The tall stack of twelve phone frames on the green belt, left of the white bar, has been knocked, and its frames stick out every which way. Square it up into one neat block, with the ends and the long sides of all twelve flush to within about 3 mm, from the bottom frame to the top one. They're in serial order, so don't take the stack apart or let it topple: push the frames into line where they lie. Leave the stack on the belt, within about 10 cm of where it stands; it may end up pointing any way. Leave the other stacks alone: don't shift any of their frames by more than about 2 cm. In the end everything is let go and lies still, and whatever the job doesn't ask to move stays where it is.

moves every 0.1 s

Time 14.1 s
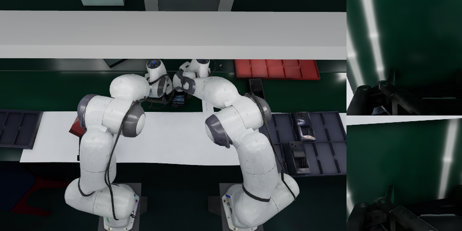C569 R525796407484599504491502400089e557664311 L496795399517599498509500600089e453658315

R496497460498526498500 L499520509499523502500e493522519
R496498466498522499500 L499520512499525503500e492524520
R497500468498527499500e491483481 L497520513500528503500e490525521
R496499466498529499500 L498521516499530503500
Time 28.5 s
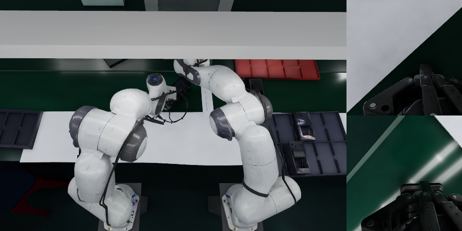C569 R528786419493599492568499426000e562672319 L489785378506600507431499573001e458641294

R493500496 L509501509
R493500496501500500500 L509502510
R493500496 L509503510
R492500495 L509504510
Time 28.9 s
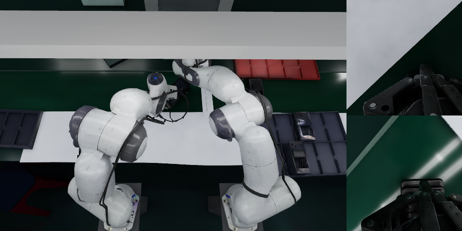C569 R526786417493599492568499427000e562671318 L490784380507599508431499573001e458641294

R492500495 L509505510
R492501494 L510506510
R492501494 L511507510
R491501493 L511508511
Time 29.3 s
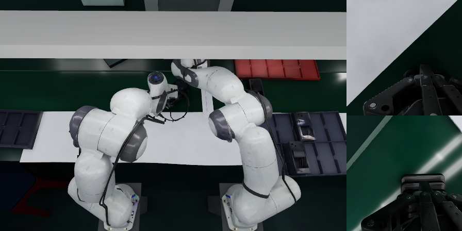C569 R524786416493599492568499427000e561670317 L491783381507599509432499573001e458641294

R492501494 L511509511
R492502494 L511509511
R494502496 L510510510
R495502496 L509510509
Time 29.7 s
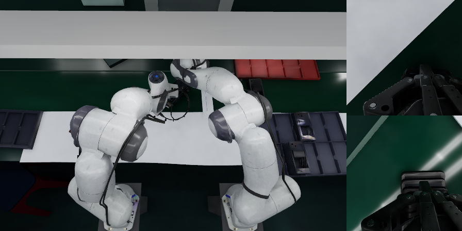C569 R523786415493599493568499427000e561669317 L492783381507599508432499573001e458641295

R495502496 L507510508
R494502497 L506509506
R498501500 L502509503
R502501504 L499508500500500500499
R507500508 L494508496
R512500512 L491507494
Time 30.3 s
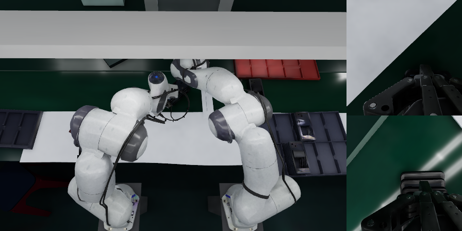C569 R524786415493600493568499426000e561669317 L491784380507599508432499573001e458641295

R513500514 L491506494
R513500515 L490503494
R512500516 L491500495
R509501515 L491498495
